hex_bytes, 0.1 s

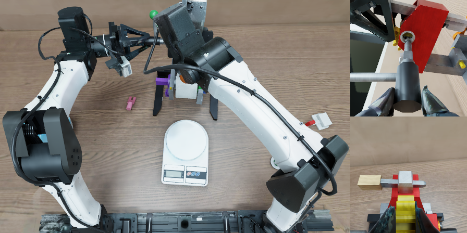R 35 482 411, 7 55 83, 100 -1 -8, 16. L -87 513 415, 98 5 18, -2 98 -18, 22. Camera 792, -1 94 35, 100 1 0

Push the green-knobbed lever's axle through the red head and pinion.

7F67F580581F7E3804FAD800800800800800800CA1
